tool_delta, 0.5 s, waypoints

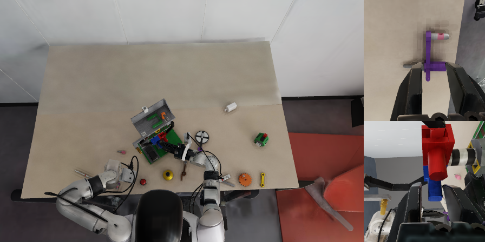R -76 1001 300, -94 0 33, -1 100 -3, 23. L -280 1040 156, -21 97 -13, -8 -15 -99, 24. Camera 1092, 1 92 38, 100 -1 0

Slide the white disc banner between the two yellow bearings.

R507503476499500500541 L500500500500500500501
